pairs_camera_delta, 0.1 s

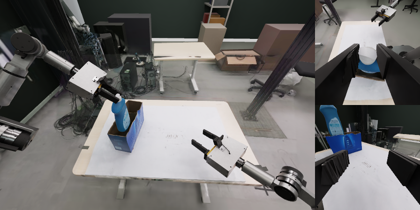R 195 150 585, -63 -36 69, 77 -44 46, 72. L -174 -35 545, 76 50 41, -7 69 -72, 30. Base. Camera 680, 0 -72 -69

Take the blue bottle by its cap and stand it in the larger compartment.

R: position x=+0 y=+0 z=+0 rotation rx=+0.0 ry=+0.0 rz=+0.1 grip=-1 | L: position x=+1 y=+30 z=+28 grip=-30 | base forward=+0 left=+0 turn_left=+0.0
